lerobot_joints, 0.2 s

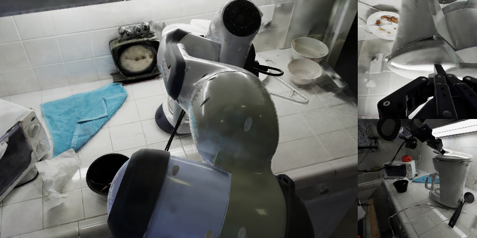R joints 17 -22 -49 -131 -3 162 -18, 534 -345 341, 71 -20 -68, 27 96 -1, 0. Camera -209 3 908, 65 -21 -73, -31 -95 0
{"j1.pos": 17.0, "j2.pos": -21.8, "j3.pos": -49.2, "j4.pos": -131.0, "j5.pos": -3.3, "j6.pos": 162.2, "j7.pos": -18.4, "grip.pos": 0}

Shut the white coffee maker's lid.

{"j1.pos": 16.6, "j2.pos": -22.3, "j3.pos": -49.0, "j4.pos": -133.4, "j5.pos": -3.4, "j6.pos": 164.6, "j7.pos": -18.0, "grip.pos": 0}
